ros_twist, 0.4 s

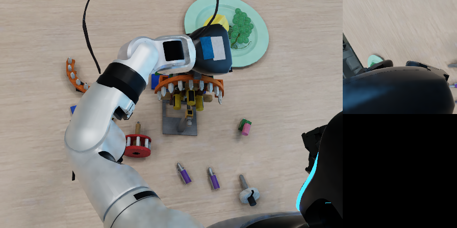R 198 -195 183, 57 -23 -79, -68 41 -61, 22, tips -33 71 132, -34 98 125, -59 42 53. L 353 33 186, 20 2 -98, -2 -100 -2, 13, tips 23 74 116, 24 95 119, 54 44 49. Camera 6 210 728, 41 -20 -89, -6 -98 19

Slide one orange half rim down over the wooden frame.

right_twist: {linear: {x: 0.000, y: 0.000, z: 0.000}, angular: {x: 0.00, y: 0.00, z: 0.00}}
right_gripper: {position: 0.028}
right_thumb: {thumb_x: 0.000, thumb_y: 0.000, thumb_z: 0.000}
right_index: {index_x: 0.000, index_y: 0.000, index_z: 0.000}
right_middle: {middle_x: 0.000, middle_y: 0.000, middle_z: 0.000}
left_twist: {linear: {x: 0.003, y: 0.001, z: -0.007}, angular: {x: 0.00, y: 0.01, z: 0.00}}
left_gripper: {position: 0.000}
left_thumb: {thumb_x: 0.000, thumb_y: 0.000, thumb_z: 0.000}
left_index: {index_x: 0.000, index_y: 0.000, index_z: 0.000}
left_middle: {middle_x: 0.000, middle_y: 0.000, middle_z: 0.000}
